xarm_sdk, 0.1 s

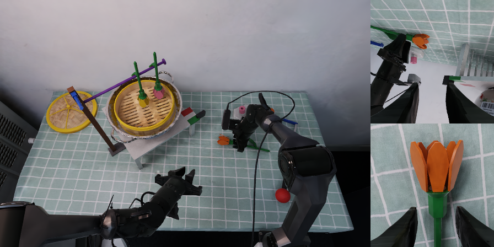R 368 -216 35, 2 11 -99, 98 -20 0, 36. L 193 -18 171, 69 -41 -59, 32 91 -25, 26. Camera -17 -15 849, 50 1 -87, 1 -100 0
right.set_servo_cartesian([368.3, -216.3, 34.8, 179.9, -6.4, 78.2])
right.set_gripper_position(303)
left.set_servo_cartesian([192.8, -17.9, 171.3, -157.0, 49.7, 178.7])
left.set_gripper_position(220)

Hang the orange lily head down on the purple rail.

right.set_servo_cartesian([369.3, -210.3, 22.0, 179.8, -7.0, 78.5])
right.set_gripper_position(315)
left.set_servo_cartesian([192.9, -18.0, 171.5, -157.0, 49.8, 178.7])
left.set_gripper_position(230)
